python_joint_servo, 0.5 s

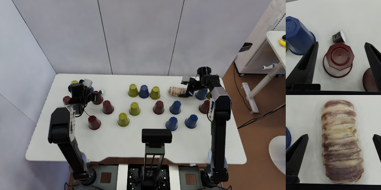R joints 2 138 -120 48 40 -66, 495 -206 63, 28 64 -72, 95 -28 12, 96. L joints 7 103 -51 -20 -19 12, 440 330 98, 81 -24 -54, -28 -96 0, 71. Camera -149 50 962, 55 -1 -83, 1 -100 2
right.servo_j([0.040, 2.404, -2.103, 0.842, 0.695, -1.154])
right.gripper.move(0.096)
left.servo_j([0.122, 1.800, -0.889, -0.350, -0.336, 0.217])
left.gripper.move(0.071)

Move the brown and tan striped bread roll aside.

right.servo_j([0.042, 2.436, -2.068, 0.767, 0.692, -1.151])
right.gripper.move(0.097)
left.servo_j([0.124, 1.827, -0.830, -0.430, -0.334, 0.214])
left.gripper.move(0.072)
